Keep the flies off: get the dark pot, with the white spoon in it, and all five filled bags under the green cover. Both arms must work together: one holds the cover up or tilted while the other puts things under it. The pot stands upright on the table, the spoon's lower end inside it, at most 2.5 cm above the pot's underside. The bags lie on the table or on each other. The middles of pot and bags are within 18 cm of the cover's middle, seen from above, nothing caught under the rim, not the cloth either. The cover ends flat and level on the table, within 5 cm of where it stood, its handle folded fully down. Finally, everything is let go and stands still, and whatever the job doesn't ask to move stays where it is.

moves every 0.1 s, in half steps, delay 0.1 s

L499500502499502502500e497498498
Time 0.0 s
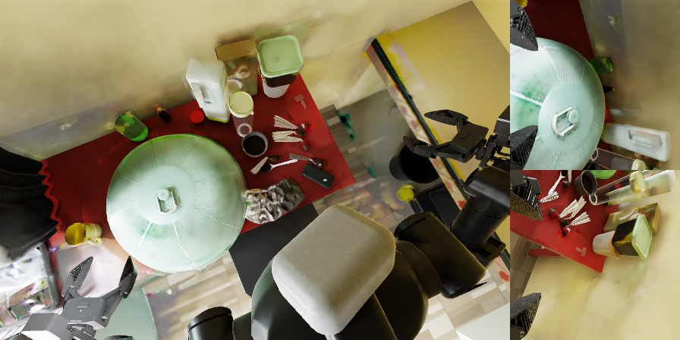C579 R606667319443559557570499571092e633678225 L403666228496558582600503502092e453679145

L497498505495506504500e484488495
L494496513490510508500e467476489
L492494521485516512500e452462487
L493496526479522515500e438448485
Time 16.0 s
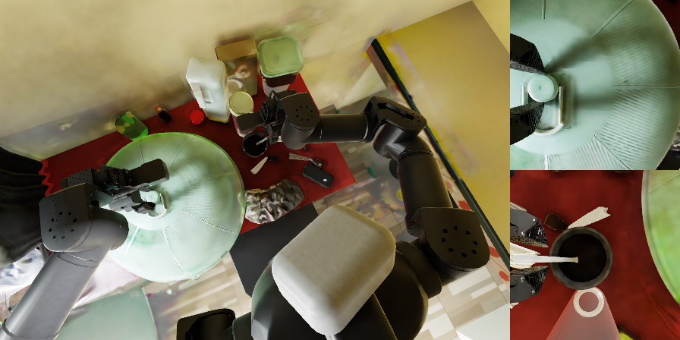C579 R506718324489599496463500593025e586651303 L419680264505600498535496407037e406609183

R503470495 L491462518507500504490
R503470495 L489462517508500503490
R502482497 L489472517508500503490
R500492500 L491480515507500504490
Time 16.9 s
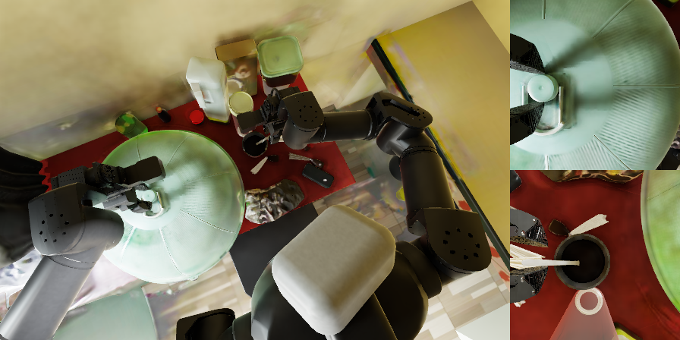C579 R507712322489599496463500593025e587648304 L419676264505600498535497407037e406607183

L492486516507500504490
L492486516507500504490
L492486516507500504490
L492486514507500504490
L492486514507500504490
L493486515507500504490
L493484515505500503490e502494501
L492474514502502501490e505480508
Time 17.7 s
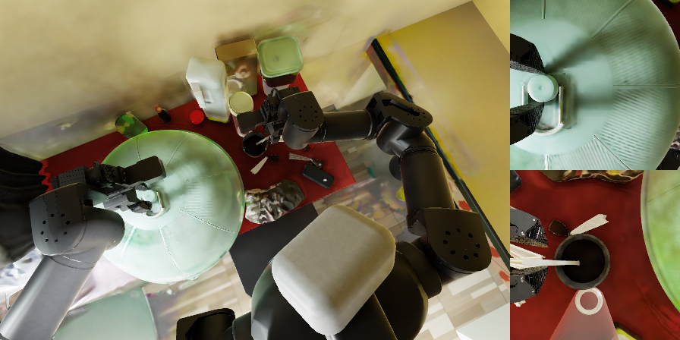C579 R507712322489599496463499593025e587648304 L419675264505600498536497407037e406607183

L487460513496502502490e508460517
L480442513493500503490e516438524
L473424509491496504490e524420522
L460404504491490506490e535406515
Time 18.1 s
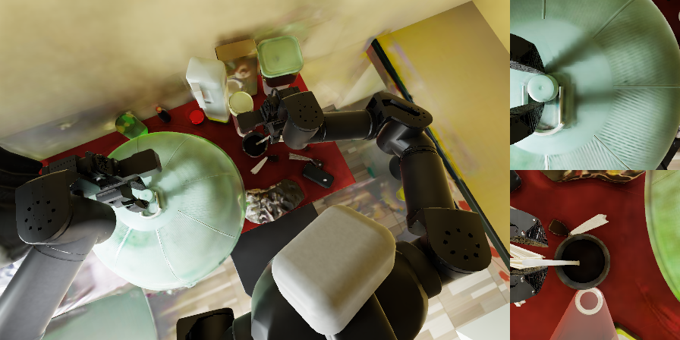C579 R507712322489599496463499593025e587648304 L418669263507599490535488407037e409598186

L449382499495486509490e547396503
L441360492498480511490e560392490
L438342483505474510490e570394475
L441332473512472512490e576402460
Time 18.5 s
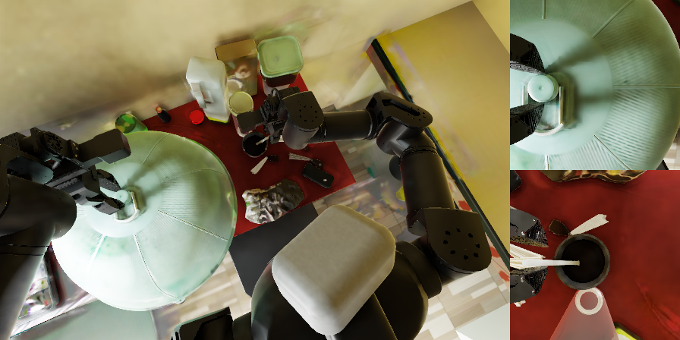C579 R507712322489599496463499593025e587648304 L411647260508598483544482412037e418579187

L444330465518470513490e580416451
L453340459521472511490e578430447
L461356457524476510490e570448447
L469386462520480510490e555464456
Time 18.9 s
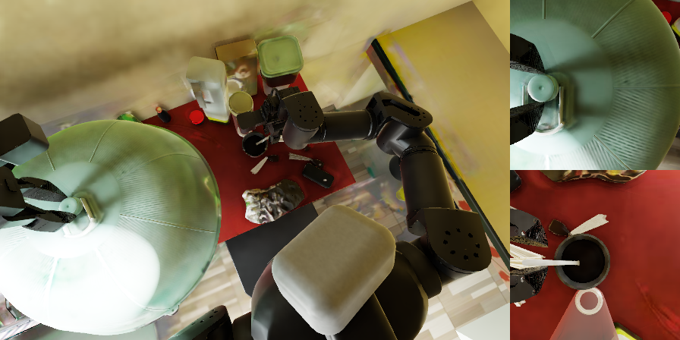C579 R507712322489599496463499593025e587648304 L404617252507600494561491421037e432564179

L479426477514488508490e536480473
L488464493507494507490e516492486
L493484500506498506490
L493488503504500505490
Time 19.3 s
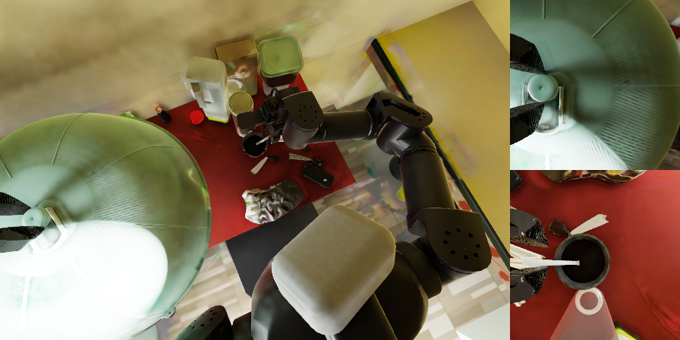C579 R507712322489599496463499593025e587648304 L401606247505600500567497426037e438560174

L495488504504502505490
L495488504504502505490
L495488504504500505490
L495488504
